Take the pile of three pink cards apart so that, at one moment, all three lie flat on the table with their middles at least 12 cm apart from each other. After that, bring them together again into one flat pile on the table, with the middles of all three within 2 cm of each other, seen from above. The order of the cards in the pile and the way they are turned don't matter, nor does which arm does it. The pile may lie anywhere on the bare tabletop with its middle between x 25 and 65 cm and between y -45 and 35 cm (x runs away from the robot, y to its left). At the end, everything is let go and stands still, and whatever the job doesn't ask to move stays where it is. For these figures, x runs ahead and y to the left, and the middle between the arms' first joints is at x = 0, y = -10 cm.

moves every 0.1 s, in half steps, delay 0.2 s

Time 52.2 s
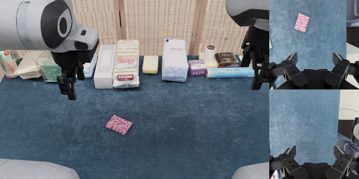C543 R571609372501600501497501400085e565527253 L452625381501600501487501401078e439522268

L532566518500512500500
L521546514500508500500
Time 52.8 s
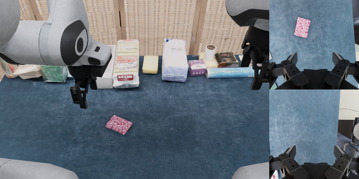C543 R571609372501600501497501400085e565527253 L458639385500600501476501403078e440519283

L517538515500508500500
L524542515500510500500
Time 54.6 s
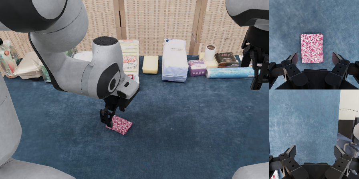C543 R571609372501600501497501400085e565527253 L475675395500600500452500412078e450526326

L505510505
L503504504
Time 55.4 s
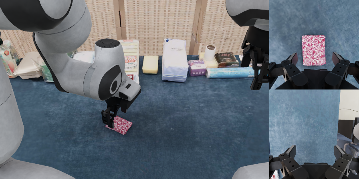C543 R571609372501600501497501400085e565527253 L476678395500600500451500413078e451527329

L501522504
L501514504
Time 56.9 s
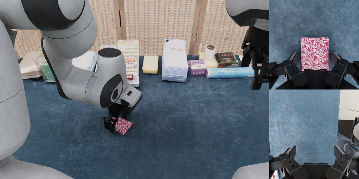C543 R571609372501600501497501400085e565527253 L477686396500600500452500412070e453531336

L500500500500500500492
L500502498500500500494
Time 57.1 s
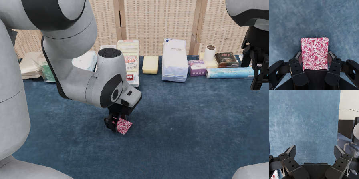C543 R571609372501600501497501400085e565527253 L477686396500600500452500412054e453531336

L500500498500500500494
L500500498500500500494
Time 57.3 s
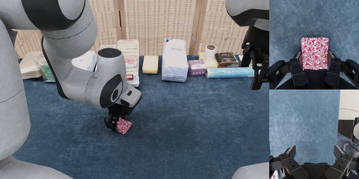C543 R571609372501600501497501400085e565527253 L477686396500600500452500412054e453531336

L500498498500500500514
L500496498500500500509
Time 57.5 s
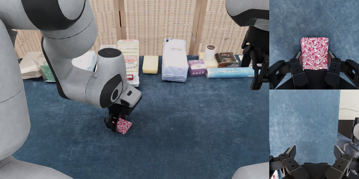C543 R571609372501600501497501400085e565527253 L477686396500600500452500412054e453531336

L500496500500500500508
L500494502
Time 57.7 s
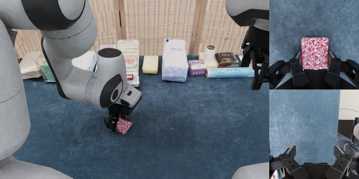C543 R571609372501600501497501400085e565527253 L477686396500600500452500412059e453531336

L500496502
hold
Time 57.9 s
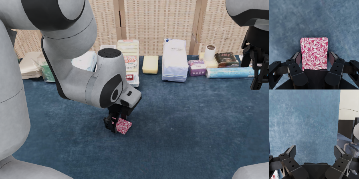C543 R571609372501600501497501400085e565527253 L477686396500600500452500412063e453531336

hold
L500496500
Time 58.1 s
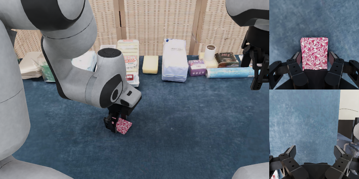C543 R571609372501600501497501400085e565527253 L477686396500600500452500412063e453531336

hold
hold
hold
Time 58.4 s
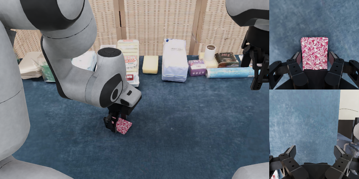C543 R571609372501600501497501400085e565527253 L477685396500600500452500412063e453531335

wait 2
L500500500500500500485
L502500500500498500485
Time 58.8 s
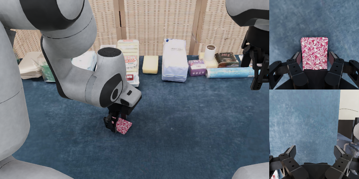C543 R571609372501600501497501400085e565527253 L477685396500600500452500412063e453531335

L502500500500498500489
L500500500500500500494
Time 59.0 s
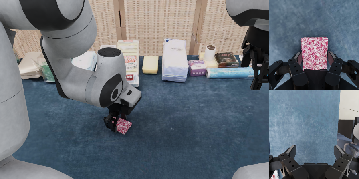C543 R571609372501600501497501400085e565527253 L477685396500600500453500412054e453531335

L500500500500500500494
L500500500500500500494
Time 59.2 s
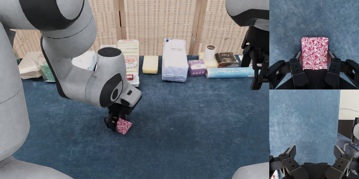C543 R571609372501600501497501400085e565527253 L477685396500600500453500412054e453531335

L498490500500500500488
L496478501
L469470507
L443470510
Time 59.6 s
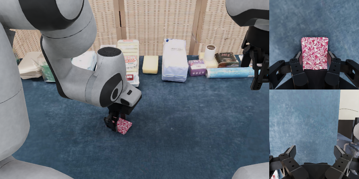C543 R571609372501600501497501400085e565527253 L477683396500600500452500412054e452530334

L449484509
L455494507
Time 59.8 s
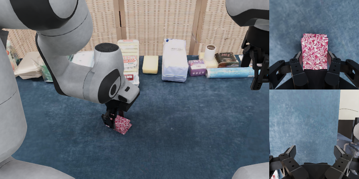C543 R571609372501600501497501400085e565527253 L473681397500600500452500412054e451529332

L451498508
L428498515
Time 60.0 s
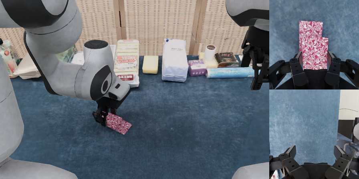C543 R571609372501600501497501400085e565527253 L467679398500600500452500412054e448528331

L428500515
L447502511
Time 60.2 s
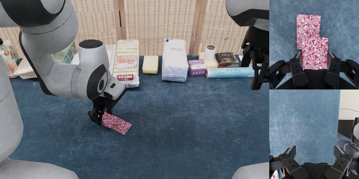C543 R571609372501600501497501400085e565527253 L461680399500600500453500412054e447528331

L457504509
L461506510
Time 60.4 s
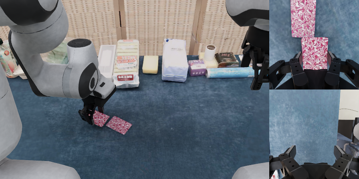C543 R571609372501600501497501400085e565527253 L453680400500600500453500412054e444528331

L473504508
L485510507
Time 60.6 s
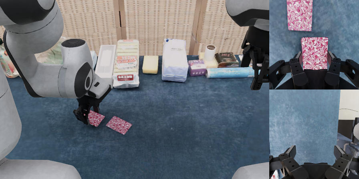C543 R571609372501600501497501400085e565527253 L449680401500600500453500412054e443528332

L489514504
L489516504
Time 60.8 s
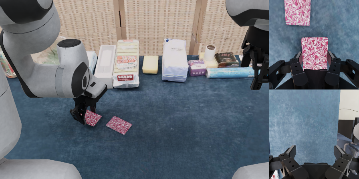C543 R571609372501600501497501400085e565527253 L447681401500600500452500412054e442529333

L489512504
L491510504
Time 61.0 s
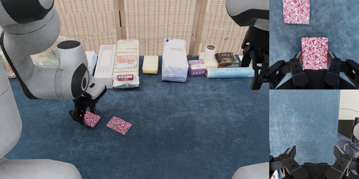C543 R571609372501600501497501400085e565527253 L446682402500600500452500412054e442529334

L491512504
L491512504
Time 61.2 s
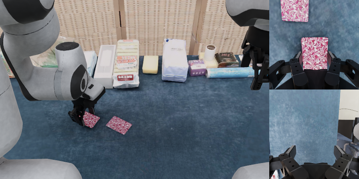C543 R571609372501600501497501400085e565527253 L445683402500600500452500412054e442530335

L493508506
L497502505
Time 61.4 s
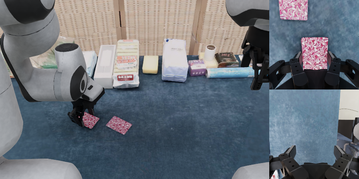C543 R571609372501600501497501400085e565527253 L444685402500600500453500412054e441531337

hold
hold
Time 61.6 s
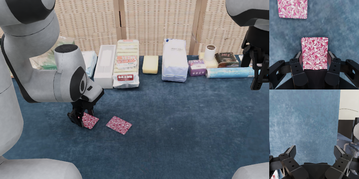C543 R571609372501600501497501400085e565527253 L444685402500600500452500412054e441531337

hold
L498500500500502500514
L500500500500502500509
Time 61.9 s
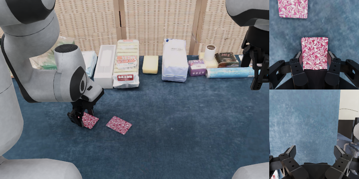C543 R571609372501600501497501400085e565527253 L444685402500600500452500412054e441531337

L500500500500500500509
hold
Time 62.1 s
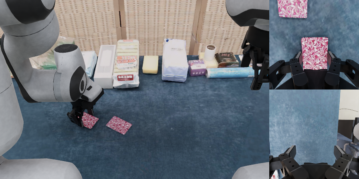C543 R571609372501600501497501400085e565527253 L443685402500600500452500412058e441531337

hold
hold
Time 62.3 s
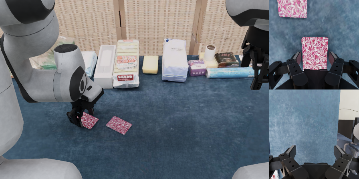C543 R571609372501600501497501400085e565527253 L443685402500600500452500412063e441531337

L500500500500500500485
L500500500500500500485
L500500500500500500488
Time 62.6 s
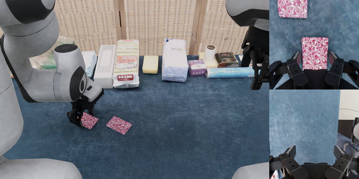C543 R571609372501600501497501400085e565527253 L443685402500600500452500412061e441531337

L500500500500500500495
L500500500500500500495
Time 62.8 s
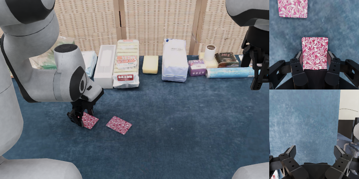C543 R571609372501600501497501400085e565527253 L443685402500600500452500412053e441531337

L500500500500500500495
L498490500500500500489
L496478503
L475470517
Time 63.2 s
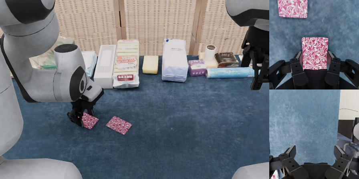C543 R571609372501600501497501400085e565527253 L443685402500600500452500412053e441531337

L454472532
L459484527
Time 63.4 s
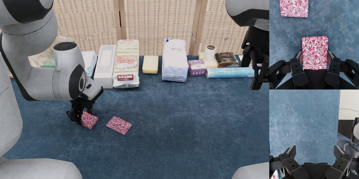C543 R571609372501600501497501400085e565527253 L443683403500600501452500412053e440530336

L463494528
L462500532
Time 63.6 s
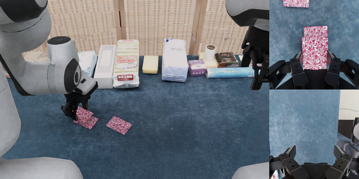C543 R571609372501600501497501400085e565527253 L436680408500600500452500412053e439530335

L444498544
L441502541
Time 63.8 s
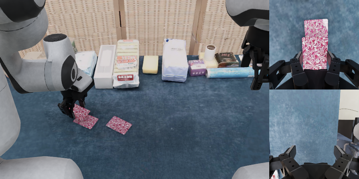C543 R571609372501600501497501400085e565527253 L433680411500600501452500412053e437531336

L458504535
L465508530
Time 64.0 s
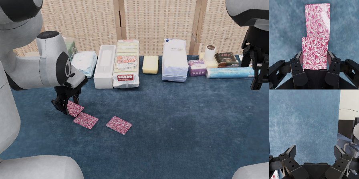C543 R571609372501600501497501400085e565527253 L426679415500600501452500412053e435533339

L470504525
L479502517
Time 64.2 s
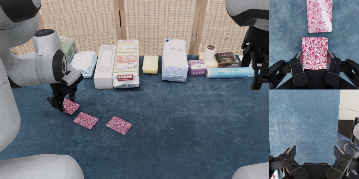C543 R571609372501600501497501400085e565527253 L423680418500600500452500412053e434534340

L488508511
L491514508
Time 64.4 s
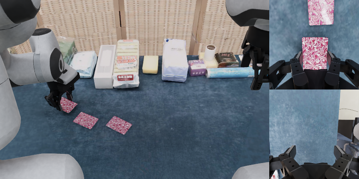C543 R571609372501600501497501400085e565527253 L419681420500600500452500412053e432535342

L491516508
L491512508
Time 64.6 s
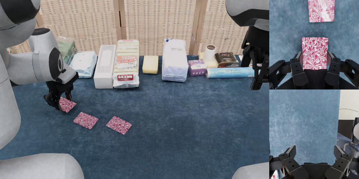C543 R571609372501600501497501400085e565527253 L419682421500600500452500412053e432536343

L493510506
L493510506
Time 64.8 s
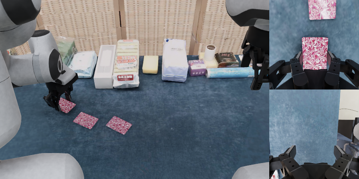C543 R571609372501600501497501400085e565527253 L418683421500600500452500412053e431537344

L493510508
L495506507
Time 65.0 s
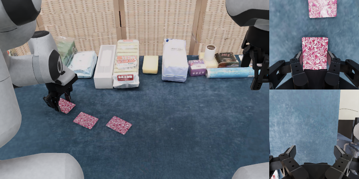C543 R571609372501600501497501400085e565527253 L417684422500600500452500412053e431538345

L499502504
hold
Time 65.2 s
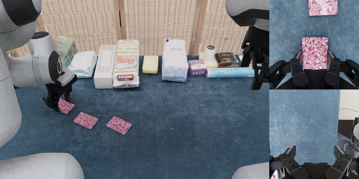C543 R571609372501600501497501400085e565527253 L416686422500600500452500412053e431539346

hold
hold
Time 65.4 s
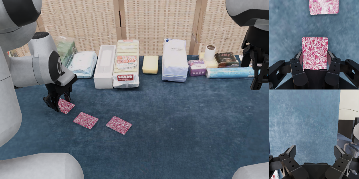C543 R571609372501600501497501400085e565527253 L416686423500600500452500412053e430539347

L500498500500500500517
L500498500500500502517
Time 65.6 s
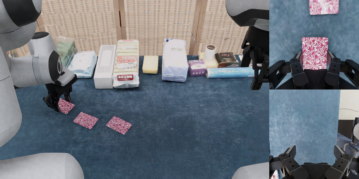C543 R571609372501600501497501400085e565527253 L416686423500600500452500412053e430539347

L500482500500500500517
L502464498500500500514
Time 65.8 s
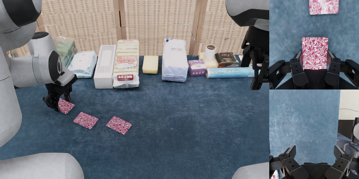C543 R571609372501600501497501400085e565527253 L416686423500600500452500412055e431539346

L499470496500500500506
L499490496
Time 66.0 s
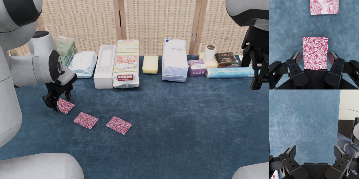C543 R571609372501600501497501400085e565527253 L416684423500600501452500412067e431538345

L500508498
L500506502
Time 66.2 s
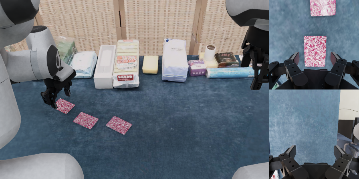C543 R571609372501600501497501400085e565527253 L416680423500600501452500412070e432536343

L498498502
hold
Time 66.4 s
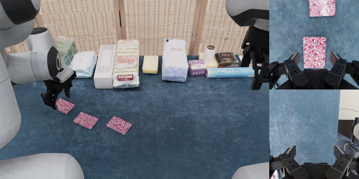C543 R571609372501600501497501400085e565527253 L416681422500600501452500412070e431536344

hold
hold
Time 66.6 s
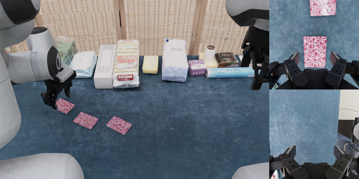C543 R571609372501600501497501400085e565527253 L416681423500600501452500412070e431537344

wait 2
L500508500
L500516500
L500520502
L499518504500502500500
L498514502
